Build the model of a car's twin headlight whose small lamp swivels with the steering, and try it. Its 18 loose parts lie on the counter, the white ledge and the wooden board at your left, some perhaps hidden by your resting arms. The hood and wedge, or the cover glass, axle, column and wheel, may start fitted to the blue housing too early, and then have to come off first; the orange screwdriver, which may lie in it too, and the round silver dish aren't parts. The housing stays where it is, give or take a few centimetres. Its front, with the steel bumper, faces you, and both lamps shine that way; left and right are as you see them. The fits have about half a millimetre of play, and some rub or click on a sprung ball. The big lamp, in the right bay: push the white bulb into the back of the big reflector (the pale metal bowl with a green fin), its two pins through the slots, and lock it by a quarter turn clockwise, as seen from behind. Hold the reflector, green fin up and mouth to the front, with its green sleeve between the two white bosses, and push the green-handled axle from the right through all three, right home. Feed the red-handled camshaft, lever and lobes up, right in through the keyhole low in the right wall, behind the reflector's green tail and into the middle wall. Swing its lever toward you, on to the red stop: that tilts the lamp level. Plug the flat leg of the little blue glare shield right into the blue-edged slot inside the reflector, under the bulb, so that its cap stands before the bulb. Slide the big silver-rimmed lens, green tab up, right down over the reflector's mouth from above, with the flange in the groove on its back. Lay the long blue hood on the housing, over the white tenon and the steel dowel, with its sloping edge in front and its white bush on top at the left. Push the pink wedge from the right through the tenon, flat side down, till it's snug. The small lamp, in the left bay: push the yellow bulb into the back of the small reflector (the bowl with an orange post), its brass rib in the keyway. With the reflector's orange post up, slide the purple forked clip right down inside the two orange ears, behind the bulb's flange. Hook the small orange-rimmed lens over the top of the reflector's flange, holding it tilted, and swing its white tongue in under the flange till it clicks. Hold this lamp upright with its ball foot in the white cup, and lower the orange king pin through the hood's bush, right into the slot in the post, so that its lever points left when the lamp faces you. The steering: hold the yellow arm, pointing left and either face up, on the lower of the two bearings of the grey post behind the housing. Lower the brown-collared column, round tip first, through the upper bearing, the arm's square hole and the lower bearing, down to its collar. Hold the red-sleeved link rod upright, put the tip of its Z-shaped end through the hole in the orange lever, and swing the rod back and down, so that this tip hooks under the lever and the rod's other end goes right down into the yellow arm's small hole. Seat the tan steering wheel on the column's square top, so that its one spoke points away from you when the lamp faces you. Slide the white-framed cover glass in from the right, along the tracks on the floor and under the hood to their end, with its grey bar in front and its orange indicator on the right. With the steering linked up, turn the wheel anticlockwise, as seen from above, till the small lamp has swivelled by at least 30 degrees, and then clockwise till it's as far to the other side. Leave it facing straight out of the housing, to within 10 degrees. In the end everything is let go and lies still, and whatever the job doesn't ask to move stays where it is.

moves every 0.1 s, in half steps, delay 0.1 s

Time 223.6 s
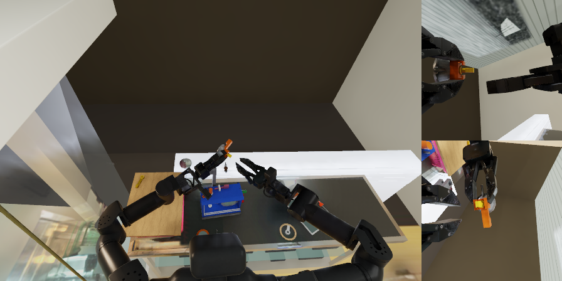C547 R539710412436512576574481565027e632688296 L521699417580470553517595527038e404716328

R544592516458536498500
R544592516458538498511
R542590517459536495511
R543590521459536495508
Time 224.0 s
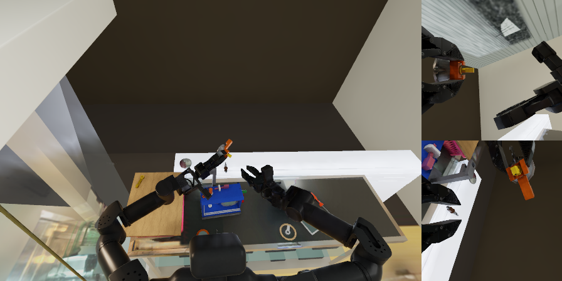C547 R550731415460539583590498544032e631687299 L521699417580470553517595527038e404716328

R547590524460538497500
R547592524458538498500
R548596523457538496500
R548596523457536496500e457512569
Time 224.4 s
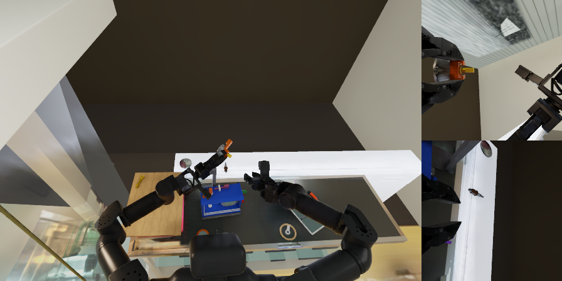C547 R560751420484565574599507516037e625686311 L521699417580470553517595527038e404716328

R548598522457536496500e452520570
R550598523457540496500
R548598523455540496500
R542582521464532498500
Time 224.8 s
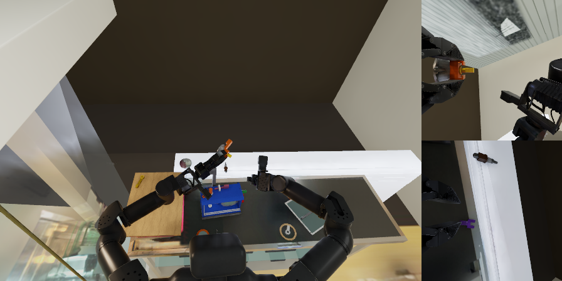C547 R570771424503586551599505485037e615688325 L521699417580470553517595527038e404716328

R538566516472526496500
R523538508484514496500
R507512504
R501504498
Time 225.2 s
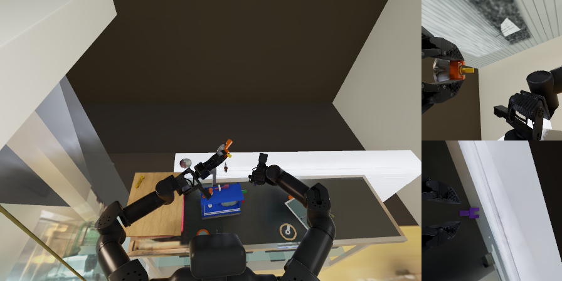C547 R575781427511593535595500470037e604691335 L521699417580470553517595527038e404716328

R501502498
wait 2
R504518505
R507532510
R507534508
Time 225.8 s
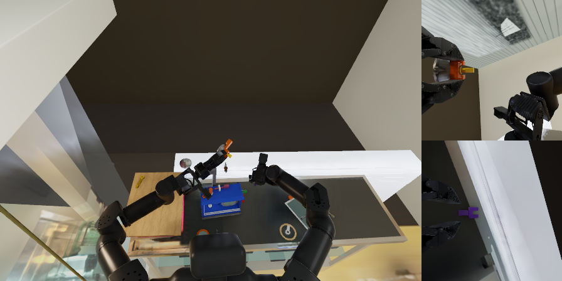C547 R576783427511593535596500470037e603692335 L521699417580470553517595527038e404716328

R504520505498502499500
R502516506
R502516506
R503518503
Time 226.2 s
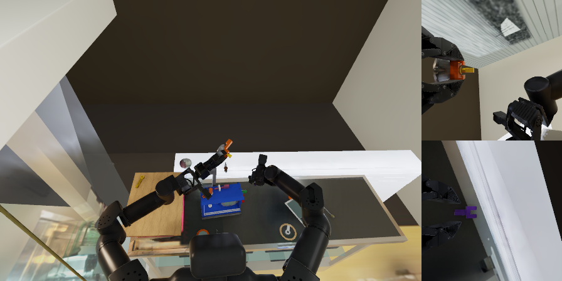C547 R577787429512593534595499470037e601694337 L521699417580470553517595527038e404716328

R503516503
R501510504
R501510504
R501512504
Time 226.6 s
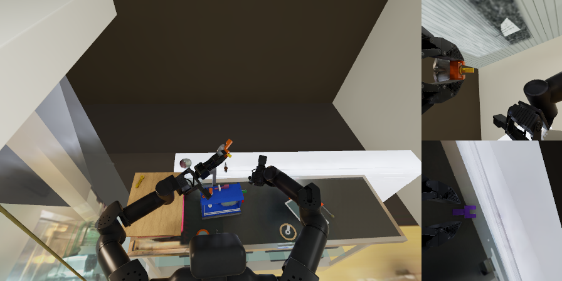C547 R577790430512593534595499469037e599695338 L521699417580470553517595527038e404716328

R501512502
R501506502
R501502502
R501502502500500500463
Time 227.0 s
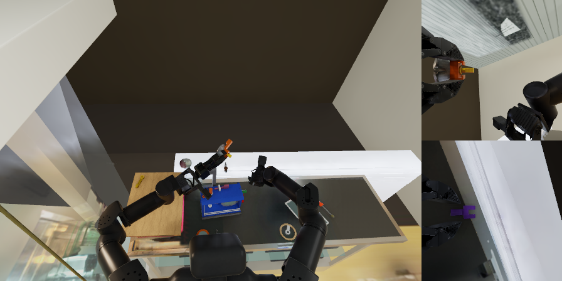C547 R577791430512593534595499469037e598696338 L521699417580470553517595527038e404716328

R500502500500500500463
R500502500500500500473
R500500500500500500487
R500500500500500500487
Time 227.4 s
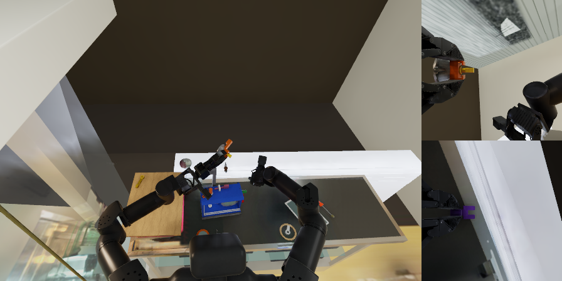C547 R577792430512593534595499469013e598695338 L521699417580470553517595527038e405716328

R500500500500500500487
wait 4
R500478500 L511518495490510501490
R500456500 L522536489482520501490
R499438504 L537552483471528502490
R499436504 L546562478465534502490
R505438503511486495490 L540554480469532501490
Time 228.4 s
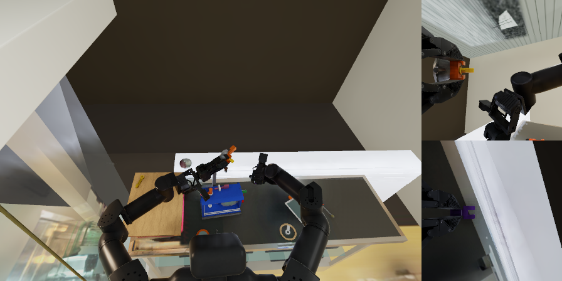C547 R578784429512593533595498469013e601692337 L527708414588479543519598508038e407715330

R511440503519474488490 L532544489475526501490
R513430496527462484490 L517520495488512501490
R515416494532452480490 L508504500
R514410492535450477490 L503494497
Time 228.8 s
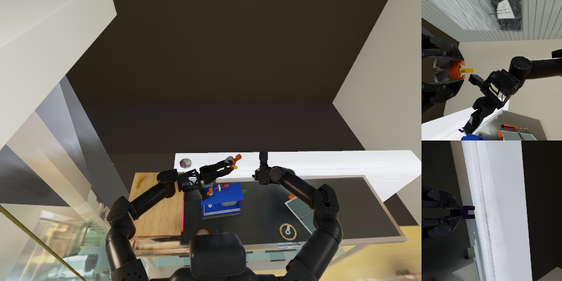C547 R580772430513586550599491491013e610687329 L531716412593486533518598491038e413715334

R512412490535450477490 L503496497
R507418488533450478490 L503496497
R507418488535450477490 L501496498
R498422486535450477490 L501496498
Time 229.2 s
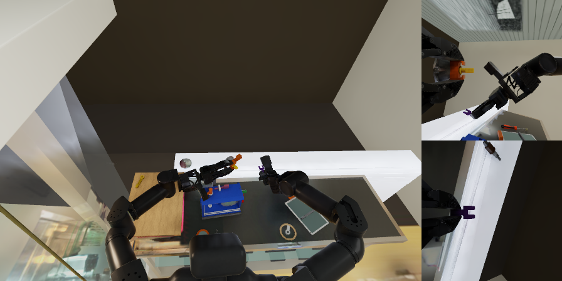C547 R583754429503568574593471524013e623683314 L532715412593486533518598491038e413715334

R494426485533450478490
R486430487533450478490
R486432487535450477490
R477440484535450477490
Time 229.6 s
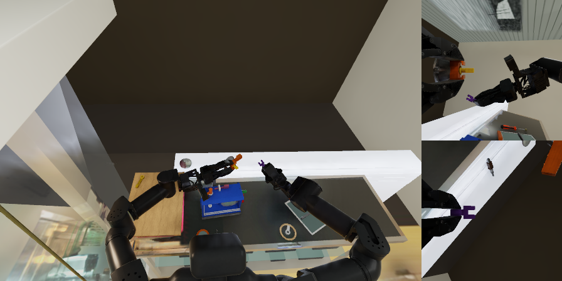C547 R581739427482548586571446545013e631685299 L532715412593486533518598491038e413715334

R473444485535450477490
R466452485533450478490
R469458488533452478490
R462462490533452476490
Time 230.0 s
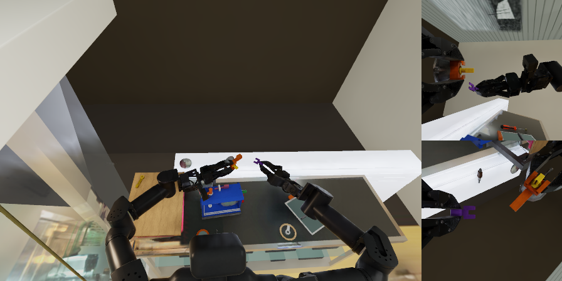C547 R573727424455530584540423549013e633688293 L532715412593486533518598491038e413715334

R455464490535452475490
R445464491535450475490
R444466493533450476490
R440464494535450475490
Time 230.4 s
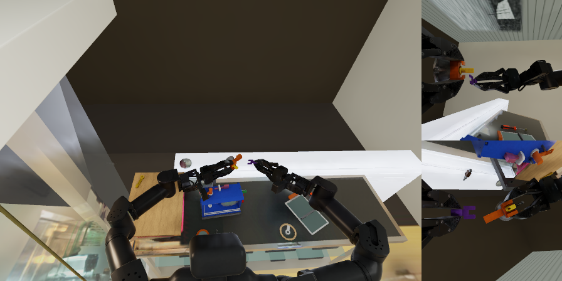C547 R561719420430521568508407536013e630687300 L532715412593486533518598491038e413715334

R436464496536452475490e457496583
R445470497529460479490e457500573
R454474499521468488490
R478484502513484494490
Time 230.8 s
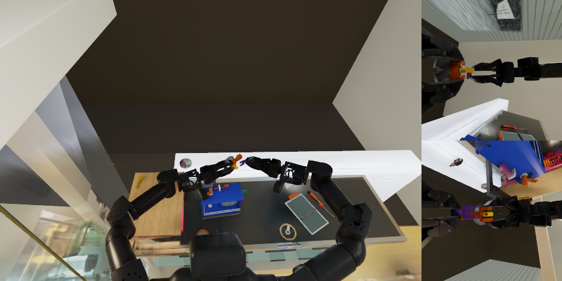C547 R549714418414521547483402513014e623685315 L532715412593486533518598491038e413715334

R493490506
R502496501
R501496502
R501496502
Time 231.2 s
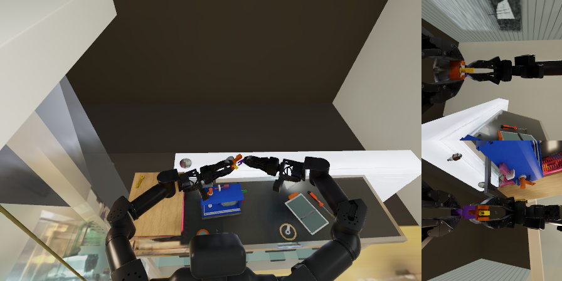C547 R547713418413521544481402508014e620684319 L532715412593486533518598491038e413715334

R500496500
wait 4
R499500504498500501490
R496502507
R495506504
R496506499
R497506497
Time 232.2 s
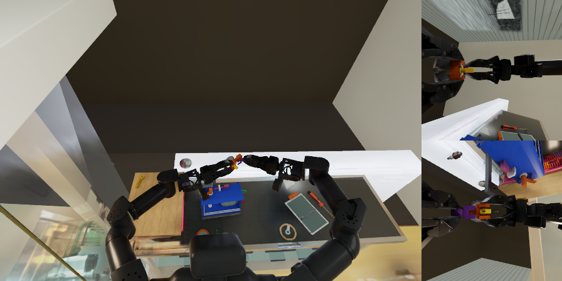C547 R547712419413520544482402509014e620684319 L532715412593486533518598491038e413715334

R497506497
R497506497
R494506495
R494504495
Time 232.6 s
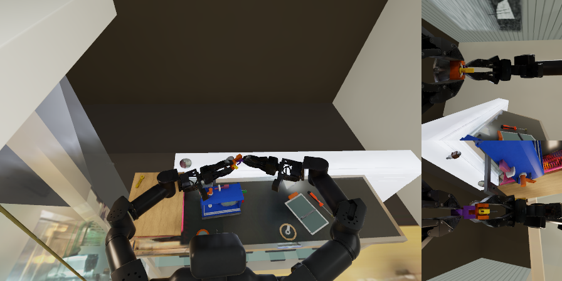C547 R546712419413520544482402509014e620684319 L532715412593486533518598491038e413715334

R496504495
R497504497
R497502497
R497502497
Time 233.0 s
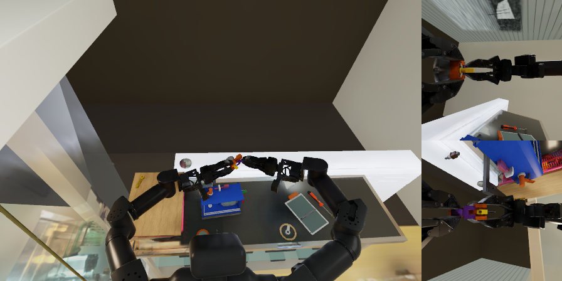C547 R545713418412520544482402509014e621685318 L532715412593486533518598491038e413715334

R497502497
R495502497
R494502495
R497502497
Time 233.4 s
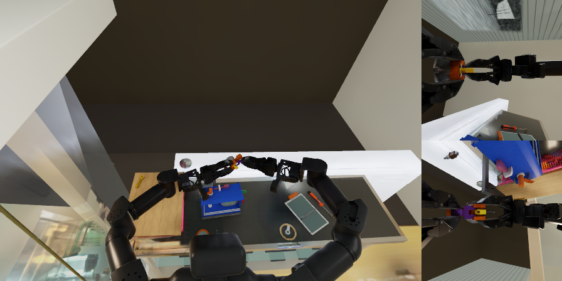C547 R544713417413521544481402509014e621685318 L532715412593486533518598491038e413715334

R497502497
R497502497
R497502497
R497502497498498501490
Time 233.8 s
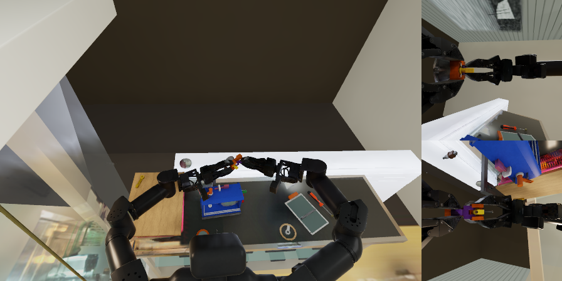C547 R543713417412521544481402509014e621685317 L532715412593486533518598491038e413715334

R495504497
R493504496
R488504493
R487504491
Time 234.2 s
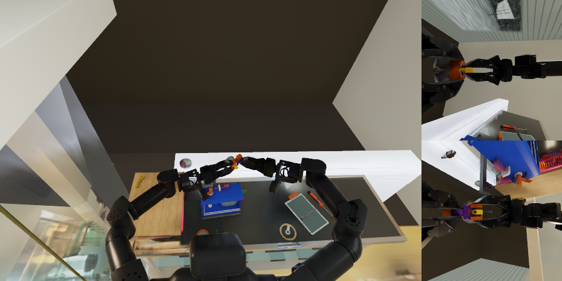C547 R542713416412520543482402509014e621685317 L532715411593486533518598491038e413715334

R491504492
R492504494
R494504495
R494502495
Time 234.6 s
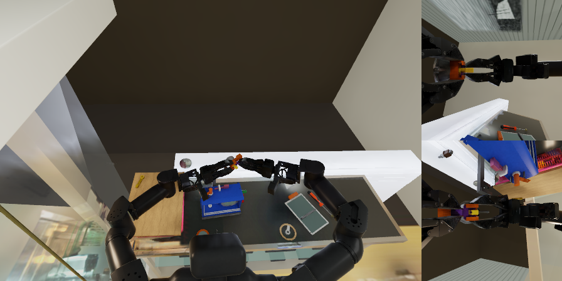C547 R540713415412520543482402509014e622685317 L532715412593486533518598491038e413715334

R497502497
R497502497
R496504495
R494504495
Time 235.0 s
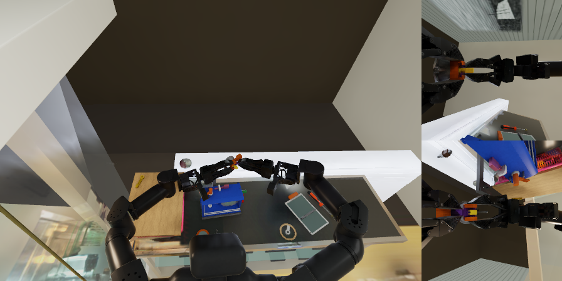C547 R540713415412520543482402509014e622685316 L532715412593486533518598491038e413715334

R494504495
R494504495
R494504493
R494504493
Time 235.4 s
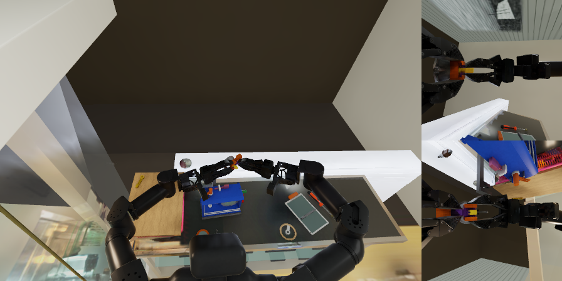C547 R540713415412520544482402509014e622685316 L532715412593486533518598491038e413715334

R494504495
R494504495
R494502495
R500500500500500500490
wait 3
R500500500500500500514 L471500500
R500500500500500500514 L442500500
R519496494500502500512 L404500505
